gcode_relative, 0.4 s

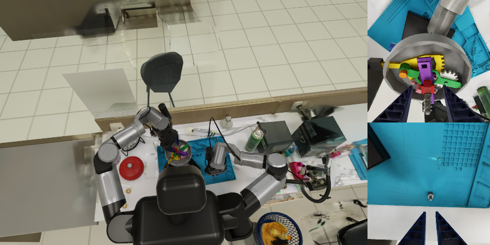R 258 -233 72, 0 0 -100, 12 -99 0, 16. L 389 -12 243, -14 -22 -97, 81 -58 1, 48. Camera -83 -35 1323, 50 -3 -86, -11 -99 -2

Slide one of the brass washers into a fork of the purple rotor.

T1 G91 G1 X0.0 Y0.0 Z0.0 A0.0 B0.0 C0.0 S16.5
T2 G91 G1 X3.2 Y5.5 Z24.1 A0.0 B-0.1 C0.0 S48.2
